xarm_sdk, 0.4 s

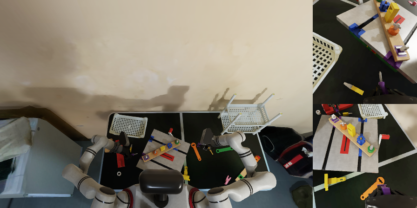R 336 -275 187, 18 32 -93, 94 -33 7, 14. L 296 200 69, -4 -46 -89, -94 -29 19, 13. Camera -12 21 1329, 50 0 -87, 0 -100 0
right.set_servo_cartesian([336.1, -274.9, 187.0, 175.8, -21.2, 72.0])
right.set_gripper_position(185)
left.set_servo_cartesian([295.5, 200.3, 69.4, 167.8, -24.7, -67.5])
left.set_gripper_position(178)

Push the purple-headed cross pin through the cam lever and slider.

right.set_servo_cartesian([326.4, -217.2, 208.6, 177.3, -18.9, 78.2])
right.set_gripper_position(0)
left.set_servo_cartesian([290.0, 178.1, 109.3, 149.5, -26.3, -53.5])
left.set_gripper_position(0)
